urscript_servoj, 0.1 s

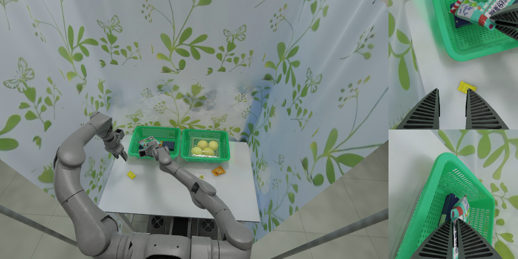R joints -31 13 -64 -54 -41 -28 42, 682 273 106, 59 43 -68, 64 26 72, 6. L joints -38 44 144 -68 -107 68 -16, 547 409 153, 7 -2 -100, -23 -97 0, 53. Camera -103 -61 1245, 65 1 -76, 6 -100 3
servoj([-0.5354, 0.2215, -1.1096, -0.9412, -0.7233, -0.4812, 0.7416]) # right
rq_move(242) # right
servoj([-0.6558, 0.7723, 2.5164, -1.1785, -1.8621, 1.1883, -0.2809]) # left
rq_move(143) # left

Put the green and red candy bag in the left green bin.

servoj([-0.5353, 0.2193, -1.1105, -0.9471, -0.7235, -0.4841, 0.7448]) # right
rq_move(209) # right
rq_move(142) # left
